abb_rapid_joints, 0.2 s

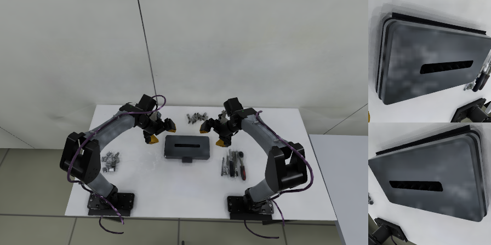R joints 17 91 65 -52 -33 38, 276 -129 129, 1 58 -82, -29 -78 -56, 93. L joints -26 94 69 -48 31 -45, 279 83 129, 0 -57 -82, 26 -79 55, 93. Camera -136 -11 947, 51 1 -86, 3 -100 1
T_ROB_R: MoveAbsJ [17.3,91.2,65.5,-52.0,-33.3,38.1], vmax, fine, tool0;
T_ROB_R: g_MoveTo 93.0;
T_ROB_L: MoveAbsJ [-25.5,94.5,69.1,-47.8,30.7,-45.3], vmax, fine, tool0;
T_ROB_L: g_MoveTo 93.0;

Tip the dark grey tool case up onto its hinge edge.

T_ROB_R: MoveAbsJ [20.4,76.2,50.8,-33.7,-25.6,38.9], vmax, fine, tool0;
T_ROB_L: MoveAbsJ [-30.1,80.3,53.8,-29.4,20.2,-47.1], vmax, fine, tool0;
